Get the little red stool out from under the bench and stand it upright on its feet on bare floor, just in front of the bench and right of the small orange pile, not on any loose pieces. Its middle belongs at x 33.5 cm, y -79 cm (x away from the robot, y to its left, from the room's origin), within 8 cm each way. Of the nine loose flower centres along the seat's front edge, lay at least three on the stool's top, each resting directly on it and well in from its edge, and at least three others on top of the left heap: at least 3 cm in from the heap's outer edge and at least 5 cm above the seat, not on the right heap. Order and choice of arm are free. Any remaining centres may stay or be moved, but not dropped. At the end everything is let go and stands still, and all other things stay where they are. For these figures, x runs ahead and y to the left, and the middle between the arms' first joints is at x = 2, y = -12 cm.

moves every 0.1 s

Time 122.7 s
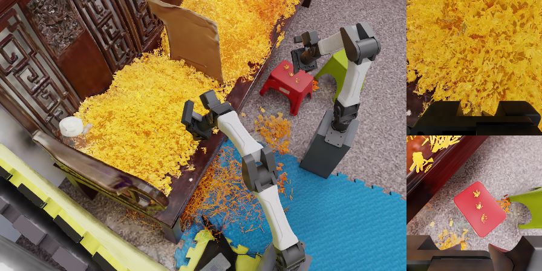C559 R616820528490588547598500520055 L493799426436577507513502599017

L498488500501499503500
L497488500502499503500
L497488500502499503500
L496488500502499503500
L497489501502499503500
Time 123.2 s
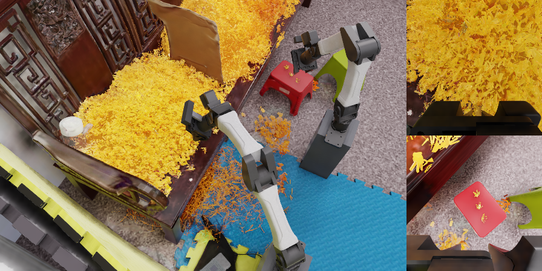C559 R616820528490588547598500520055 L493799426436576506513502599017

L497489501
L498490501
L498491502
L499492502
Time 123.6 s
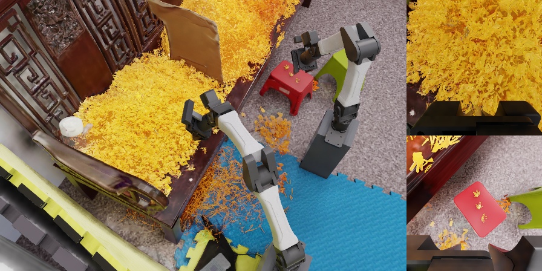C559 R616820528490588547598500520055 L492797426435575507512502599017

L499496502
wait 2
L501502500
L501502500
L501502500
L500502499
L500502499
hold
L501502500
L501502500
L500496500499504500500
L498491501500508500500
